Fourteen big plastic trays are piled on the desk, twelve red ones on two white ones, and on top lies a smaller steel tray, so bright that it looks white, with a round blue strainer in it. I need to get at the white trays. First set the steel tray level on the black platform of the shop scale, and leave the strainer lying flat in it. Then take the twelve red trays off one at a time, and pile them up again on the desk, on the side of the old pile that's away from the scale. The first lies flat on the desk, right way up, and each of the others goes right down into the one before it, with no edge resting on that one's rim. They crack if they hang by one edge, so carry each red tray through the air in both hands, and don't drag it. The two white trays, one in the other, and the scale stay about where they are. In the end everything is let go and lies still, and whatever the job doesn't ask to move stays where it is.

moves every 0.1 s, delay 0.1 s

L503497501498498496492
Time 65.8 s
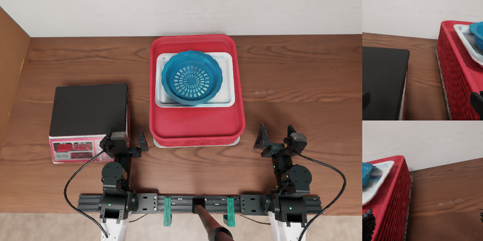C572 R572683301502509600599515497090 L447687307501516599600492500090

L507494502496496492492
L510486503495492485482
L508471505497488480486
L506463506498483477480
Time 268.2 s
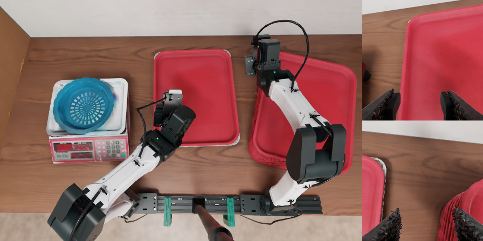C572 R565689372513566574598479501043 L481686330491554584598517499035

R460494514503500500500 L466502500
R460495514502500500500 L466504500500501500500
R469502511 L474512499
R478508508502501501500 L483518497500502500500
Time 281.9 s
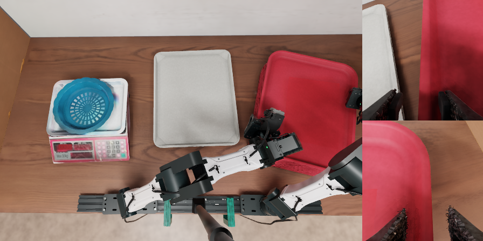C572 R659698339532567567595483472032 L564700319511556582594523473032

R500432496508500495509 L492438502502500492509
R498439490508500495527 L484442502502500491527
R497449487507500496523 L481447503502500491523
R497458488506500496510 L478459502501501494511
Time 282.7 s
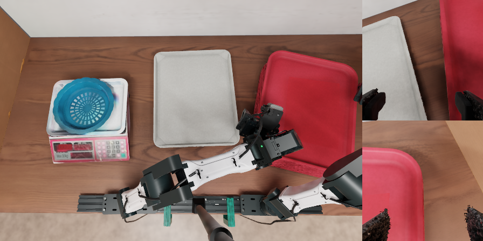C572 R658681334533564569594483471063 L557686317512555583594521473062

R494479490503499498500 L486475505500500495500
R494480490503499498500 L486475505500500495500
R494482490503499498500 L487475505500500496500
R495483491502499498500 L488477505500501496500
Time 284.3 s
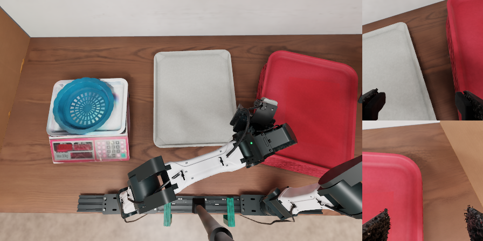C572 R656674331534561572594481471063 L552678318515554583595517472062

hold
hold
hold
hold
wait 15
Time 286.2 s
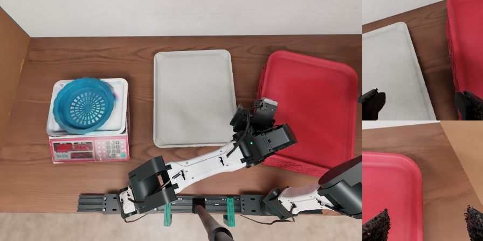C572 R656674331534561572594481471063 L552678318515554583595517472062

done
